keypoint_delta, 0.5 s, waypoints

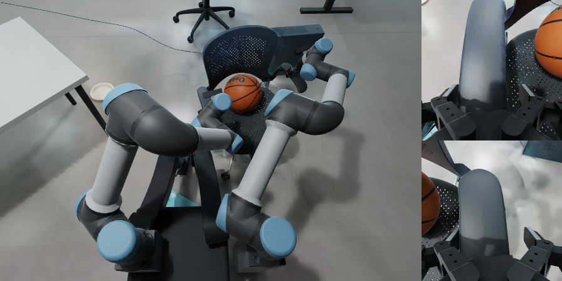R 481 980 1034, -14 93 35, 93 0 37, 85. L 4 989 771, -16 85 50, 95 0 31, 85. Camera 1622, 0 86 51, 100 0 0

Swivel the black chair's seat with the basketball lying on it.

R505500501500500499500500499 L504501501500501499500500499
